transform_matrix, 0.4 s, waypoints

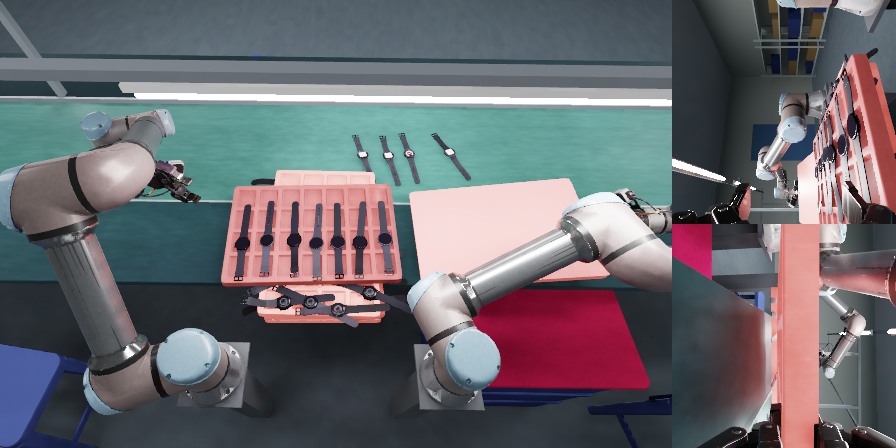R 410 -727 120, 0 99 -11, 0 11 99, 23. L 447 392 211, -42 -91 0, 0 0 -100, 75. Camera -178 -6 1056, 53 0 -85, 1 -100 1
right matrix: -1.000 0.003 -0.003 0.410 -0.002 0.105 0.994 -0.727 0.003 0.994 -0.105 0.120; gripper: 0.023
left matrix: -0.906 -0.001 -0.424 0.447 0.424 -0.003 -0.906 0.392 -0.001 -1.000 0.004 0.211; gripper: 0.075

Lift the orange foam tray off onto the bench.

right matrix: -1.000 0.002 -0.003 0.409 -0.002 0.126 0.992 -0.733 0.003 0.992 -0.126 0.089; gripper: 0.000
left matrix: -0.906 0.000 -0.424 0.447 0.424 -0.003 -0.906 0.392 -0.001 -1.000 0.002 0.212; gripper: 0.074
